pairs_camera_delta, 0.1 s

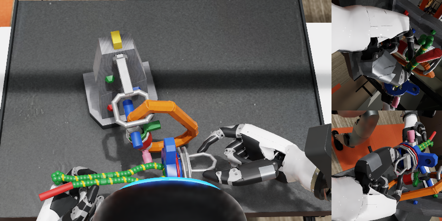R 58 76 692, -98 22 2, -14 -69 71, 35, tips 5 75 184, -5 127 180, -14 82 116, -32 84 115, -51 89 116. L -106 104 690, 64 -66 -40, 18 63 -76, 18, tips -3 -81 181, -12 -118 178, -21 -81 116, -38 -83 114, -56 -87 113. Camera 861, 3 -42 -91

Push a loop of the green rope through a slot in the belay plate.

R: grip=-25 thumb thumb_x=+0 thumb_y=-1 thumb_z=+0 index index_x=+0 index_y=+0 index_z=+0 middle middle_x=+0 middle_y=+0 middle_z=+0 | L: position x=+11 y=+0 z=-2 rotation rx=+0.4 ry=+0.6 rz=+0.2 grip=-10 thumb thumb_x=+0 thumb_y=+1 thumb_z=+0 index index_x=+0 index_y=+0 index_z=+0
